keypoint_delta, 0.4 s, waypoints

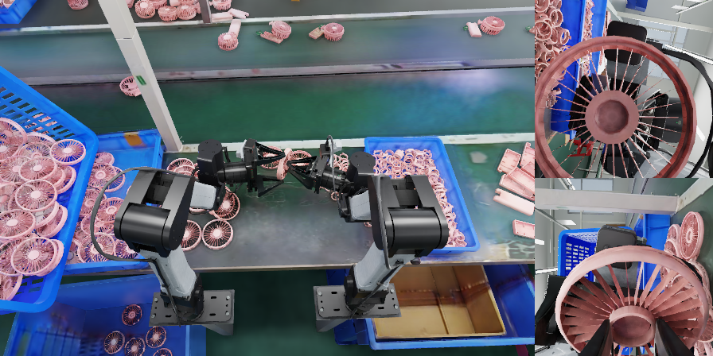R 52 675 444, -92 5 39, 7 100 5, 26. L 16 665 432, 99 5 14, 3 -98 18, 97. Camera 825, -2 86 52, 100 2 0

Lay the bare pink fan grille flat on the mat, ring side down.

R500499501501505499500495499 L509509519502499504499507498
